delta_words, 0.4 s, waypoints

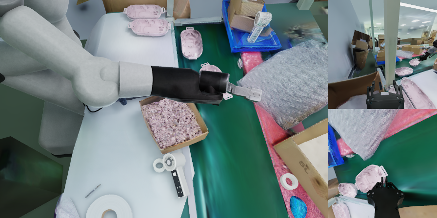R 215 772 462, 29 90 33, -20 39 -90, 6. L -76 624 1031, 95 24 -21, -22 0 -98, 69. Camera 790, 0 89 46, 100 1 0

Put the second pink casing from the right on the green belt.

R left 1 down 1 near 2 tipaway 0 close 6
